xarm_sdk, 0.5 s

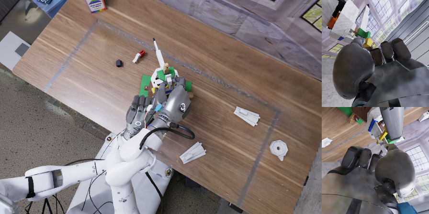R 550 -41 285, 55 53 -65, -69 72 0, 11, tips -32 -156 233, -32 -174 235, -13 -152 139, 9 -147 136, 26 -157 126. L 510 -12 249, 99 16 1, -1 0 100, 15, tips -33 146 235, -33 170 235, -12 143 142, 9 141 144, 23 151 131. Camera 318 -134 956, 20 11 -97, 48 -88 0
right.set_servo_cartesian([549.8, -41.2, 285.3, 179.7, 49.6, -136.7])
right.set_gripper_position(104)
right.move_thumb(-32.1, -155.8, 233.5)
right.move_index(-31.6, -174.4, 235.1)
right.move_middle(-13.5, -151.8, 139.1)
right.move_ring(8.7, -147.2, 136.1)
right.move_little(26.3, -157.0, 125.7)
left.set_servo_cartesian([509.5, -12.0, 249.1, 89.3, -0.1, 99.3])
left.set_gripper_position(132)
left.move_thumb(-33.0, 146.5, 234.8)
left.move_index(-33.1, 169.8, 234.8)
left.move_middle(-11.8, 143.5, 142.3)
left.move_ring(9.2, 141.4, 143.8)
left.move_little(23.3, 151.0, 131.4)

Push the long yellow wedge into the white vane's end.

right.set_servo_cartesian([549.7, -40.8, 285.5, 179.7, 49.6, -136.7])
right.set_gripper_position(0)
left.set_servo_cartesian([513.1, -14.8, 249.2, 89.4, -0.1, 99.2])
left.set_gripper_position(0)
left.move_index(-33.0, 169.7, 234.8)
left.move_middle(-11.9, 143.5, 142.3)
